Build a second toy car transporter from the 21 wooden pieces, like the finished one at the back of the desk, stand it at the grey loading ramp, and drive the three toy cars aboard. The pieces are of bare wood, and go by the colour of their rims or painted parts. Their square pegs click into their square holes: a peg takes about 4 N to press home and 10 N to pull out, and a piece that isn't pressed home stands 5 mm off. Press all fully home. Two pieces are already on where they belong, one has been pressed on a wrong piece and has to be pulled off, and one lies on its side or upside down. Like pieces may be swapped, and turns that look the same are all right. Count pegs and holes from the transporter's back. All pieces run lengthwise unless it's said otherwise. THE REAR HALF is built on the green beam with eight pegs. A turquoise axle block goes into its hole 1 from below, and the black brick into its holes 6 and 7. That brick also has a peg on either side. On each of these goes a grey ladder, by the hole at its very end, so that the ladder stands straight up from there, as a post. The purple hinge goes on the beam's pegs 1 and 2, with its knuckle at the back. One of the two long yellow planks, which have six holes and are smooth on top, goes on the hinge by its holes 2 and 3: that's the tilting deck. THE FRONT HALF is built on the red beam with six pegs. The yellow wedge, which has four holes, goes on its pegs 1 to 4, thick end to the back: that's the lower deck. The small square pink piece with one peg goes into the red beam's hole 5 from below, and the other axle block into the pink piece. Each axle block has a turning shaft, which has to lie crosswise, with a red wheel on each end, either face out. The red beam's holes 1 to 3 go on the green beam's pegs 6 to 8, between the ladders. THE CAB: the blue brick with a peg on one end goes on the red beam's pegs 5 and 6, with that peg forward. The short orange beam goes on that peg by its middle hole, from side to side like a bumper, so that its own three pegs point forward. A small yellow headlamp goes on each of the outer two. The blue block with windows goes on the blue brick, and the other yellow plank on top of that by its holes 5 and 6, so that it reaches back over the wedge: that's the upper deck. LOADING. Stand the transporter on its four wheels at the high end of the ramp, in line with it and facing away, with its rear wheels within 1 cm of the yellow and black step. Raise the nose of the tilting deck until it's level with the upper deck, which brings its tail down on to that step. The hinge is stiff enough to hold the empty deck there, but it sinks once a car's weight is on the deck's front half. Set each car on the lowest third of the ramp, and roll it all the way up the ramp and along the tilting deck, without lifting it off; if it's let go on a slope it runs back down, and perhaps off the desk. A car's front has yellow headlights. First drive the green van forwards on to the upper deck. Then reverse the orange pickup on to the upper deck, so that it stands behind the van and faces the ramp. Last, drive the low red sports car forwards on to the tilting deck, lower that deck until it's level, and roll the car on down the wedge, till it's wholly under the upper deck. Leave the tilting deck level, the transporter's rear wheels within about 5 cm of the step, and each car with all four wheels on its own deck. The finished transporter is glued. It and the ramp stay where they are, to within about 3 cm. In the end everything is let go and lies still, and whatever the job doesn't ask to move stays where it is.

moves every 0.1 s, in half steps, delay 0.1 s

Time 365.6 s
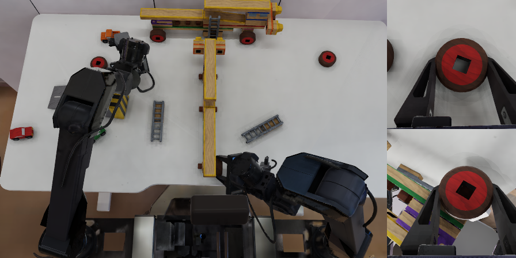C571 R514732300446572543499551414051 L447738385484573566597500524051

L504502498500500500460
L504502498500502500460
L504502498
hold
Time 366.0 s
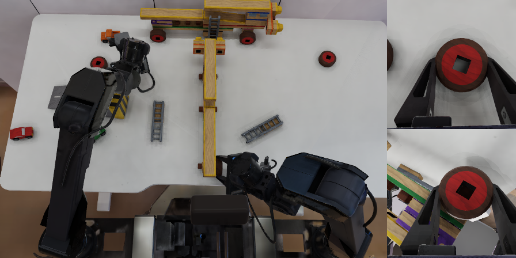C571 R514732300446572543499551414051 L447738385484573566597500524051

hold
hold
R504500498 L504470498
R508500498 L504440498500500498490
R508500498 L504442502
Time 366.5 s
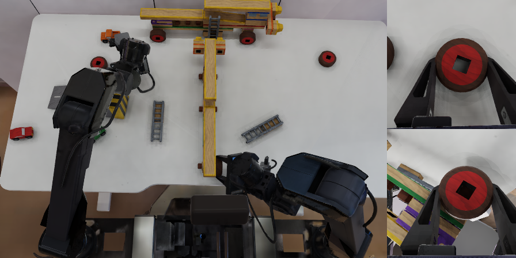C571 R514732300446572543499551414051 L447737384483575565597501524051

R504502498 L514430507511498486490
L520428499511496478490
R500502498 L522422495511496478490
R498502498 L526418491511496474490
